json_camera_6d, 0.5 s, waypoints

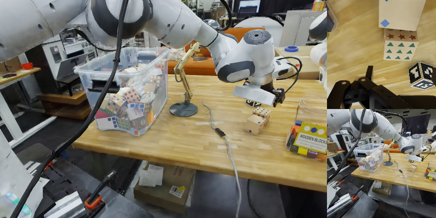R 420 -29 770, 45 52 72, -68 -32 66, 87. Camera 485, -6 -87 -49
{"arm": {"position": [0.420, -0.029, 0.770], "rotation": [-0.573, 0.792, -0.212, -0.684, -0.318, 0.657], "gripper": 0.087}}

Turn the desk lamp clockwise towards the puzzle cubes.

{"arm": {"position": [0.411, -0.015, 0.766], "rotation": [-0.591, 0.773, -0.232, -0.681, -0.324, 0.657], "gripper": 0.088}}
